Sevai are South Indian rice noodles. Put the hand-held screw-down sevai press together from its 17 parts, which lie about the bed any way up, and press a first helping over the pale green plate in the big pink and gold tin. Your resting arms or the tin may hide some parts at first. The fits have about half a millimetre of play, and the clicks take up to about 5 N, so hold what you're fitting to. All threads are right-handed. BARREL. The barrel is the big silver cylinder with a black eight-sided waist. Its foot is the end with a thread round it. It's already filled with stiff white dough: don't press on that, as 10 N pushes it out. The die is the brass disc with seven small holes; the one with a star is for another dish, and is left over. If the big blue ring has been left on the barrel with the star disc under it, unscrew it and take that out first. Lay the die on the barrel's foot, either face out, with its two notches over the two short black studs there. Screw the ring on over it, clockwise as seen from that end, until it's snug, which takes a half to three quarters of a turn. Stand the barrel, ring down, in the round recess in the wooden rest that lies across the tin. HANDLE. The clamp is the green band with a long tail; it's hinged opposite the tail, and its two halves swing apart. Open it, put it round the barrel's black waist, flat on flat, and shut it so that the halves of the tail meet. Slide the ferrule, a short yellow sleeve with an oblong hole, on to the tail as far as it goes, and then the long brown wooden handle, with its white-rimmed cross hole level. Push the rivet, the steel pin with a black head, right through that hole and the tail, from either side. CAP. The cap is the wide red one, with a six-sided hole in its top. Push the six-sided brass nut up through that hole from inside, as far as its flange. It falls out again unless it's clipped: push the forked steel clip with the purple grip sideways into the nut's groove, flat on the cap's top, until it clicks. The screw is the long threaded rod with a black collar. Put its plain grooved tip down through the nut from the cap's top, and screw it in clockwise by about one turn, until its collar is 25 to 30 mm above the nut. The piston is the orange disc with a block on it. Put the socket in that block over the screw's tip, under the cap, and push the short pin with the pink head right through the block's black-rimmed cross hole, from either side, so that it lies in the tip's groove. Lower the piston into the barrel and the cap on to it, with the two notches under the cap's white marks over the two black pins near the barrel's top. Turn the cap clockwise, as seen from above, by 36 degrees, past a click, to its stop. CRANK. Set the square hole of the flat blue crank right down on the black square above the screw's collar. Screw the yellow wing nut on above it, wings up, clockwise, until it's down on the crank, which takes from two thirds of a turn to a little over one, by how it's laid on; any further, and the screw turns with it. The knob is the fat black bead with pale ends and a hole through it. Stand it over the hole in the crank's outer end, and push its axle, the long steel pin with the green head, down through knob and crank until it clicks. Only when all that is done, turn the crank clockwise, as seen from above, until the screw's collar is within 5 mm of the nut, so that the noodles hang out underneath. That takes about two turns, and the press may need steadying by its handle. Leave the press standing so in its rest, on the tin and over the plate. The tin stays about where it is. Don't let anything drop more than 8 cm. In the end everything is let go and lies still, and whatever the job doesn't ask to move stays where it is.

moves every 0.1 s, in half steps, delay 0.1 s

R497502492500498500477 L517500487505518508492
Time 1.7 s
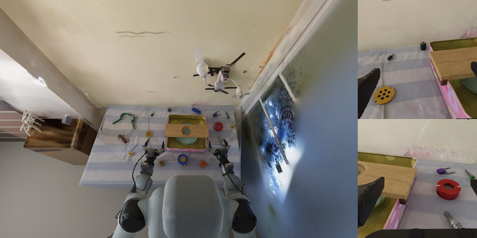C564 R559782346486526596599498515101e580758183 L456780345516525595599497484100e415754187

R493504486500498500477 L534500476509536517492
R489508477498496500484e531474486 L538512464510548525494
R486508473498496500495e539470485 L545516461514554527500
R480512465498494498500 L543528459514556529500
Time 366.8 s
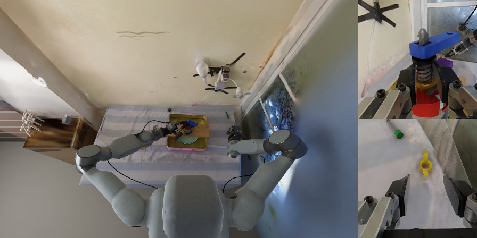C564 R599809375524571566594500466043e615676301 L511767369589517542543500410020e384705290

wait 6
R505512512
R508526525500502500500
R510534533
R506534534502500500500e506546504
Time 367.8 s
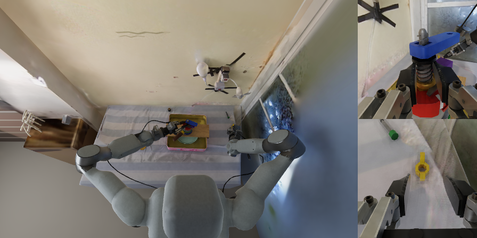C564 R601813378525571566593500464043e615679302 L511767369589517542543500410020e384705290

R508532531e510544501
R512530525
R507516516
R499504508
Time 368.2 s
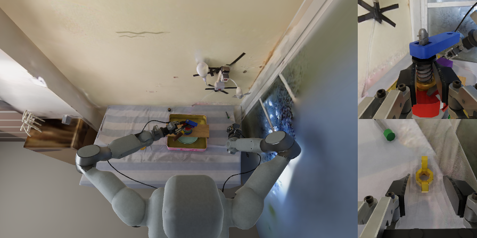C564 R603818383526571566593500463043e615685303 L511767369589517542543500410020e384705290

R492500501
R492502501
R496502500
hold
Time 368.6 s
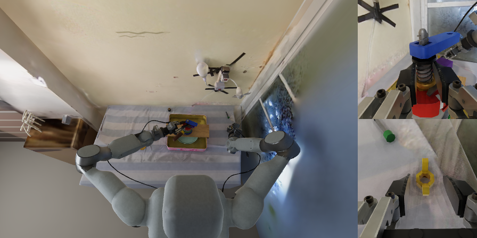C564 R602818383525571566593501464043e615686303 L511767369589517542543500410020e384705290

hold
hold
R500500500500500500465
R500500500500500500465
R500500500500500500475
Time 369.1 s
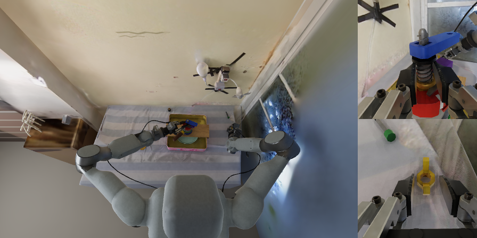C564 R602818383525571566593501464027e615686303 L511767369589517542543500410020e384705290

R500500500500500500489
R500500500500500500488
R500500500500500500488
hold
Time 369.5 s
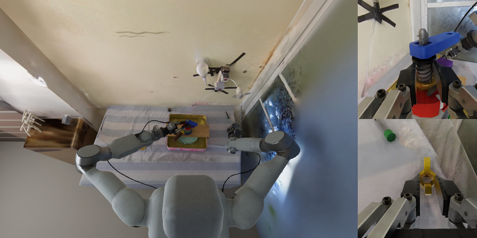C564 R602818383525571566593501464021e615685303 L511767369589517542543500410020e384705290

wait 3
R498482500
R498462502
R477444517500482500490
R456438527500466500490
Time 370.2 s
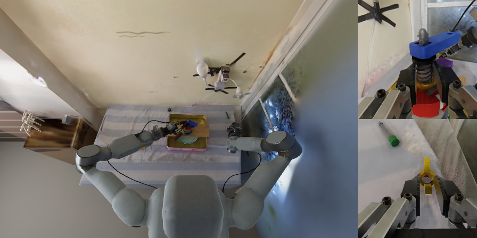C564 R600814384523571567594500467021e616682302 L511767369589517542543500410020e384705290

R437432538502452500490e520450469
R425430543502444500490e516452469
R428428535500442500490
R428426533502442500490
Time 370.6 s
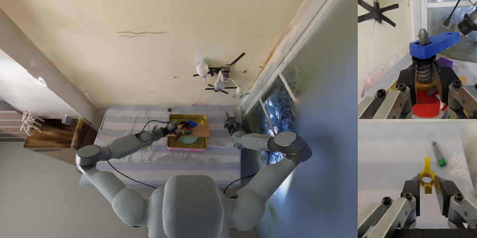C564 R585802390496572570600501505021e618673297 L511767369589517542543500410020e384705290

R432426528504444500490
R431428520502442498490
R429426515502440498490
R429424515504442498490
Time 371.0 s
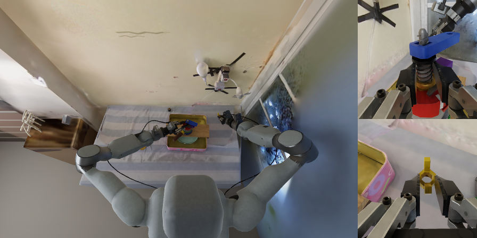C564 R565786393462571559585502553021e616663295 L511767369589517542543500410020e384705290

R430428499504442498490
R427428485502442500490
R426426473502442500490
R424426467504440500490
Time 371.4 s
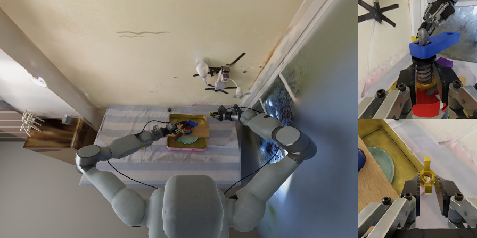C564 R551775389442571540558502581021e611659297 L511767369589517542543500410020e384705290

R423426459504440500490e477486513
R423428457504440500490e473490516
R419426449504440500490
R418430437504440500490
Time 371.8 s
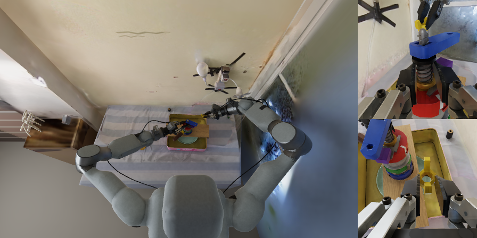C564 R535761378430571510516502599021e606656300 L511767369589517542543500410020e384705290

R426436435502446500490
R434442440502452500490
R456474461504468502490
R473504482504482502490
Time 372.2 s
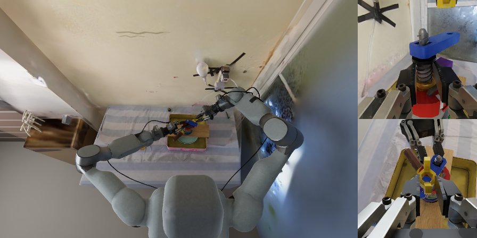C564 R520749364431571484477500597021e597653303 L511767369589517542543500410020e384705290

R493514491500494500490
R496504498
hold
hold
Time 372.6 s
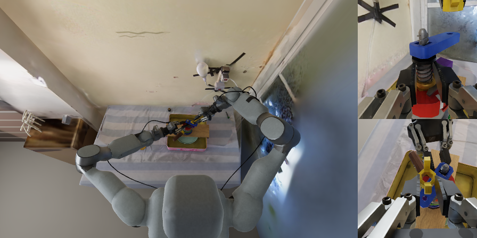C564 R519751362432571482474500597021e596653305 L511767369589517542543500410020e384705290

R487498509
R475498516
R471500518
R477502517
R481502513
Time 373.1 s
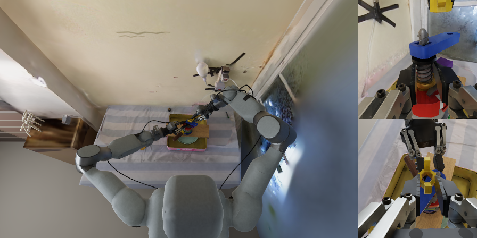C564 R514751366432571482474500597021e593654307 L511767369589517542543500410020e384705290

R483500511
R487500509
R490504507
R492510505
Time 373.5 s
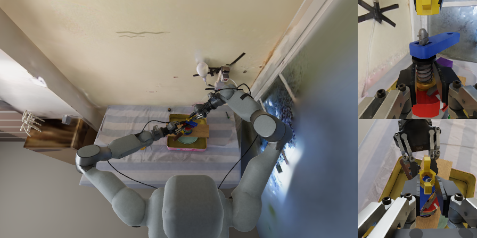C564 R512751367432571482474500597021e590655309 L511767369589517542543500410020e384705290

R490512507
R491508507
R496502504
hold
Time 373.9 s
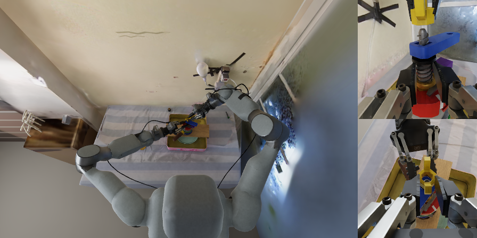C564 R510753368432571481474500597021e589656310 L511767369589517542543500410020e384705290

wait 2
R500502502
R500504502
R500506502
R500506502
R500506500
R500506500
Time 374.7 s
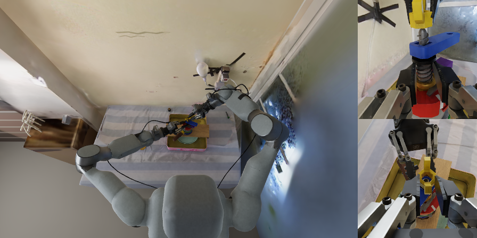C564 R510753368432571482474500597021e589657310 L511767369589517542543500410020e384705290

R500510500
R500514500
R500512500
R500510500
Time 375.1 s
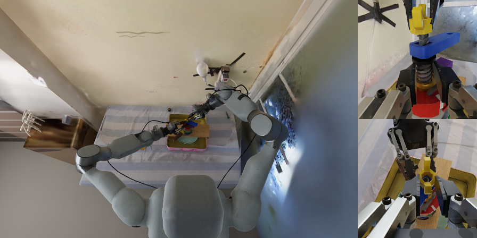C564 R510755368431570482474500597021e589658311 L511767369589517542543500410020e384705290

R500508500
R500508500
R500500500
hold
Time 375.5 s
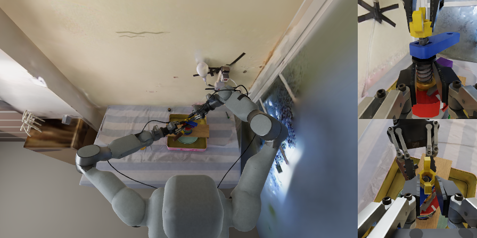C564 R510755368431570482474500597021e590657310 L511767369589517542543500410020e384705290

R502500500
R500500500
R500500500500514500490
R500500500500528500490
R502500496500536500490
R502502494500536500490
R502502494500536500490
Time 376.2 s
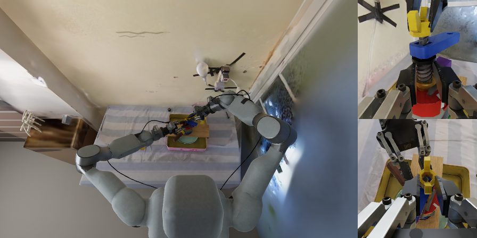C564 R510755369429570499497499600021e595652304 L511767369589517543543500410020e384705290

R502502494498538500490
R502502494498540500490
R502502494500540500490
R502502494500542500490
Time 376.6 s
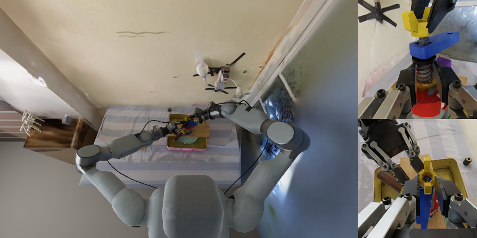C564 R510755369431570516523500597021e599647298 L511767369589517543543500410020e384705290

R502502494500544500490
R503502492500548498490
R503504492498550498490 L502500496
R503504492498556500490e509496489 L502500496
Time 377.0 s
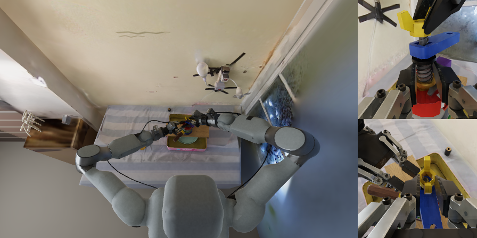C564 R510755369442570542559500581021e602642292 L511767369589517543543500410020e384705290

R503504492500562500490e498502504
R501504492500566498490 L502500496
R499504492500566498490
R497504492500564498490
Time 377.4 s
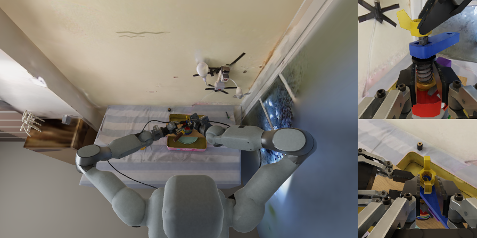C564 R510755369469570564590500543021e597642296 L511767369589517543543500410020e384705290

R496506494498562500490
R496506496500552500490e444538558
R494504498500544500490e458550555
R494506498498546502490
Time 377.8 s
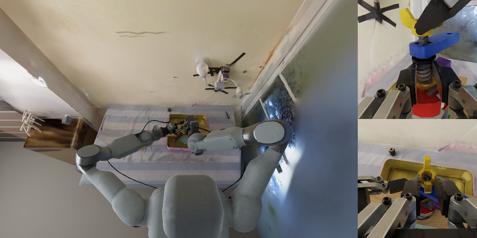C564 R511755369495570571600500508020e584645305 L511767369589517543543500410020e384705290

R496506500498546500490
R496506500498548500490e435548544
R496506500500550500490e439558544
R494506500500530502490
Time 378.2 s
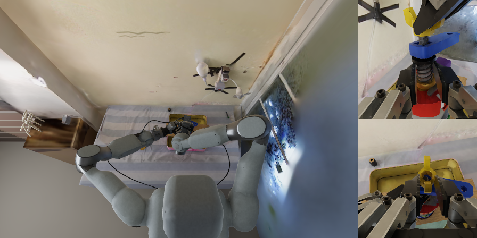C564 R511755369523570568595500468020e572653313 L511767369589517543543500410020e384705290

R494506502498508502490
hold
hold
hold
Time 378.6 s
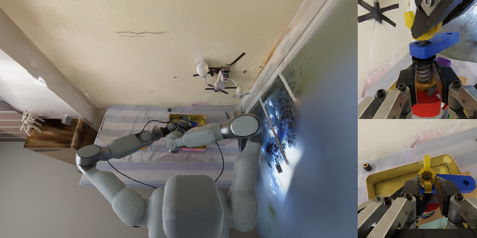C564 R510756369525571566594500465020e568656316 L511767369589517542543500410020e384705290

hold
R502500500500500500540
R502500500500500500540
R500500500500500500536
R500500500500500500517
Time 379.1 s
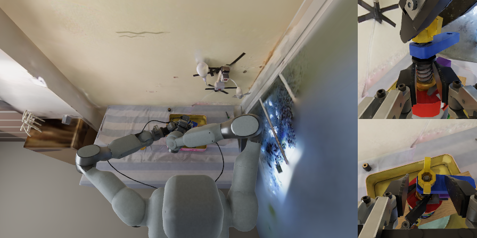C564 R510756369525571566594500465058e569656316 L511767369589517542543500410020e384705290

R500500500500500500506
hold
hold
hold
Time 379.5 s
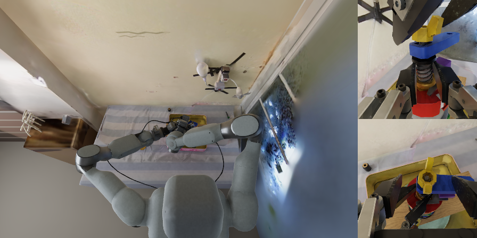C564 R510756369525571566594500465063e572656315 L511767369589517542543500410020e384705290

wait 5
R500498502500480500500
R500496502500460500500
R508496497500444498500e628514470
R504494496500430498500e651518454
R505500490496422500500
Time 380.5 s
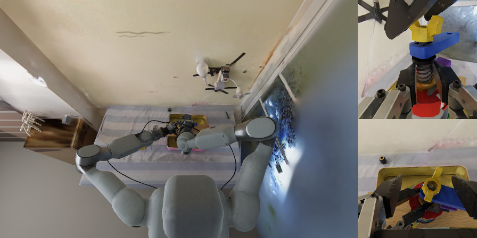C564 R509755371496570571600500505063e590657308 L511767369589517542543500410020e384705290

R507496492498416500500
R512496497500416500500
R514502499498416500500
R518500507500424498500
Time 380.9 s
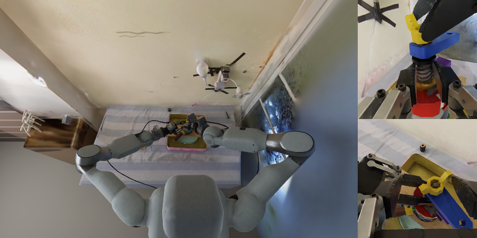C564 R506754367453570553575501566063e614659294 L511767369589517542543500410020e384705290

R519498513500428498500
R517498515500442500500
R513498519502454500500
R507504514502478498500
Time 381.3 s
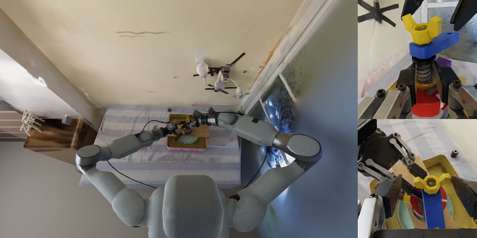C564 R508754367435570528541501591064e619661290 L511766369589517542543500410020e384705290

R505502514
hold
hold
hold
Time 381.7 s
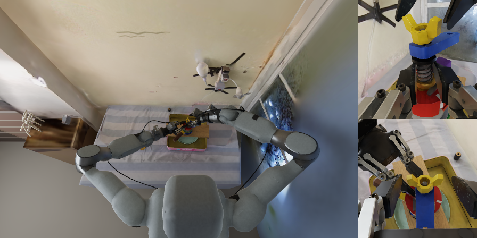C564 R509754369434570526536500593064e617661292 L511767369589517542543500410020e384705290

R498502500500498500465
R500502500500498500465
R500500500500500500475
R500500500500500500487
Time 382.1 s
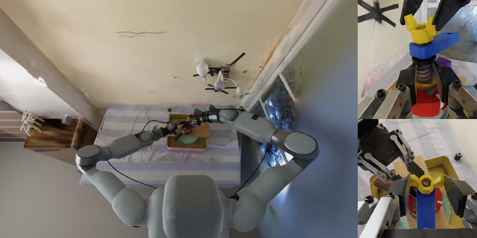C564 R509754369434571525535500594043e618661292 L511767369589517542543500410020e384705290

R500500500500500500487
R500500500500500500487
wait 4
R502500500500520500490
R502500502500538500490
R502502496500546500490
R502500496500552500490
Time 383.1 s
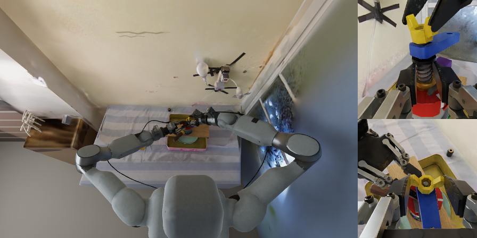C564 R509754370441570540556501583043e618661291 L511767369589517543543500410020e384705290

R502502494500558498490
R502502494500562498490
R500500494500562498490
R498502494500560500490
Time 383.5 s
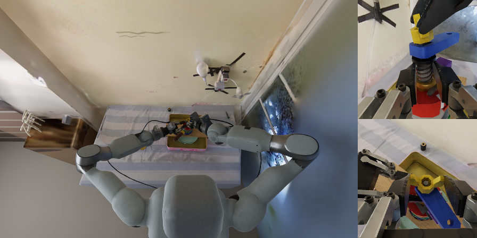C564 R510754370462571559584501553043e615661294 L512766369589517543543500410020e384705290

R496502494502556500490
R496502494500554498490
R496502494500550500490
R496502498500548500490e412512552
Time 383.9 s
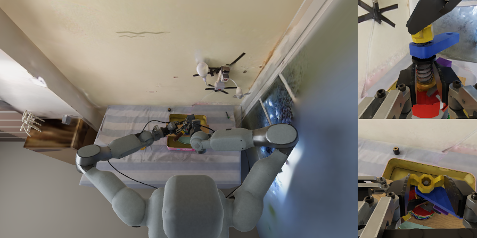C564 R511754369494570571600500509043e597660307 L512766369589517542543500410020e384705290

R496502498498548500490
R494502498498546500490
R494502500500526500490
R496502502500506502490
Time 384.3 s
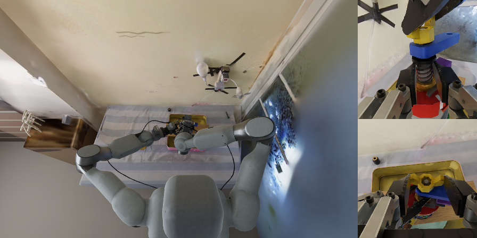C564 R511754369515570569598499480043e582661315 L511766369589517542543500410020e384705290

hold
hold
hold
hold
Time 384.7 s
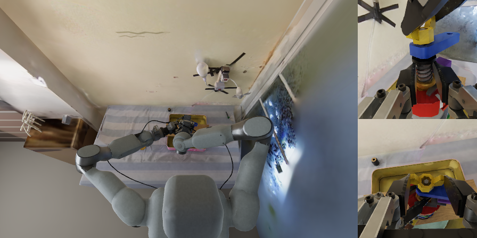C564 R510755369514571569598500480043e581661315 L511767369589517542543500410020e384705290

R498500500500500500522
R498500500500500500522
R498500500500500500517
R500500500500500500505
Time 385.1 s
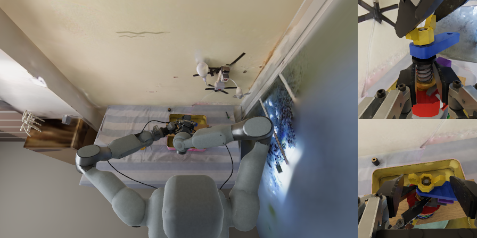C564 R510755369514571569598500480063e582662315 L511767369589517542543500410020e384705290

hold
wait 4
R498502500500480500500
R496504500500460500500
R508508497500444498500
